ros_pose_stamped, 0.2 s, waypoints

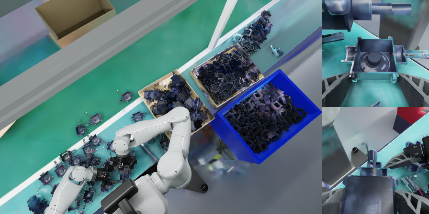R 161 12 102, -43 43 -79, 70 71 1, 60. L 157 68 19, -56 -56 -61, -71 71 0, 54. Camera 61 -172 1260, 22 -18 -96, -62 -78 0
right_pose: {position: {x: 0.1611, y: 0.0116, z: 0.1024}, orientation: {x: -0.359, y: -0.876, z: -0.125, w: 0.296}}
right_gripper: {position: 0.0596}
left_pose: {position: {x: 0.1572, y: 0.0680, z: 0.0193}, orientation: {x: 0.344, y: -0.829, z: 0.170, w: 0.407}}
left_gripper: {position: 0.0544}

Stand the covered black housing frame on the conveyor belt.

right_pose: {position: {x: 0.1464, y: 0.0280, z: 0.0908}, orientation: {x: -0.358, y: -0.876, z: -0.123, w: 0.300}}
right_gripper: {position: 0.0185}
left_pose: {position: {x: 0.1569, y: 0.0679, z: 0.0194}, orientation: {x: 0.344, y: -0.829, z: 0.170, w: 0.406}}
left_gripper: {position: 0.0135}
